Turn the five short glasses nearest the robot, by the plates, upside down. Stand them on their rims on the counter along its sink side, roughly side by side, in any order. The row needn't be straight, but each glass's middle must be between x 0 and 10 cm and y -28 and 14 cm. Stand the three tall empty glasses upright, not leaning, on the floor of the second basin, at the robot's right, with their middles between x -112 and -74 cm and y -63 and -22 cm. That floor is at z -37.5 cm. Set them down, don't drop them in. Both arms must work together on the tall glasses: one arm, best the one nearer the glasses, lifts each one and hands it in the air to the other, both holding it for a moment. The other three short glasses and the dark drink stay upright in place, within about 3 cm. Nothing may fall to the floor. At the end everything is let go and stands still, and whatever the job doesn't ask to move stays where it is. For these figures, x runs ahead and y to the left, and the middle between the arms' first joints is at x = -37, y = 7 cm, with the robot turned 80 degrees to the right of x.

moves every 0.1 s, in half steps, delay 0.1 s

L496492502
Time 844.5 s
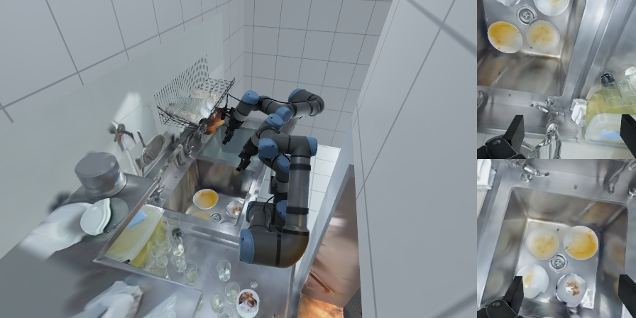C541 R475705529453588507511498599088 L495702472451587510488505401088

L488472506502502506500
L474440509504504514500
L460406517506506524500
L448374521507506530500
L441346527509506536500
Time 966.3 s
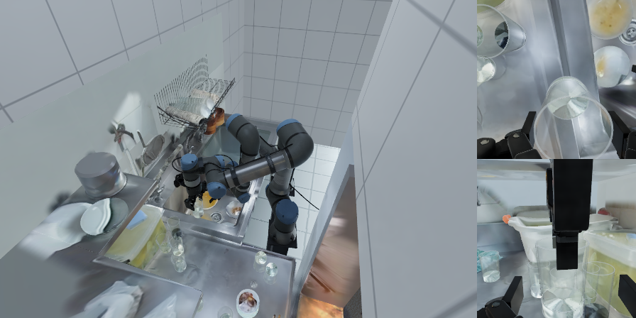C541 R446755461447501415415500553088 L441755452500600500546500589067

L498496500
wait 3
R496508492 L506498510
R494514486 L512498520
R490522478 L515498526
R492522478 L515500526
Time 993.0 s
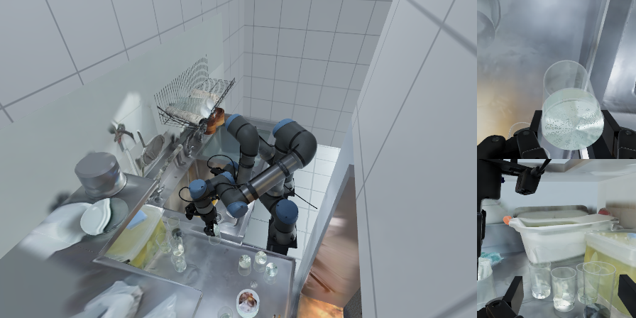C541 R446755461447500415415501553088 L466766421517599498514500599056

L633578439
L587552468
L538524487
L510506496
hold
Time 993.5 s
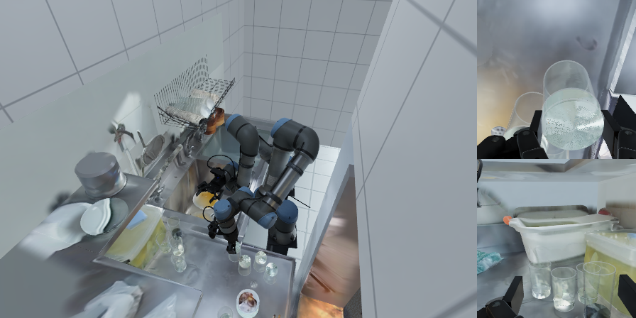C541 R446755461447500415415501553088 L493781406517599498514500599056

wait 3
L502510502500498498490
L502518502
L502522502
L500520500
L500514500
L500510500
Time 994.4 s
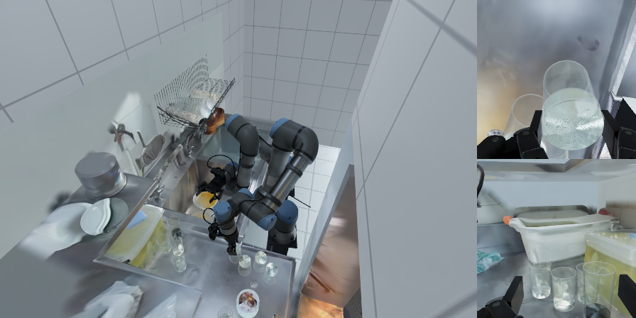C541 R446755461447500415415501553088 L493785406518598498513500599056

L500506500500500500520
L500504500500500500520
L500502500500500500520
L502502502500500498516
L502490502
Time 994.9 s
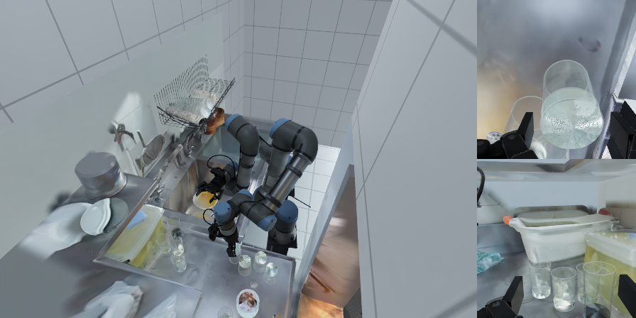C541 R446755461447500415415501553088 L493786406518598497513500599074

L500480502
L498468498
L498468498
L498466500500500502512
L498466500500500502512
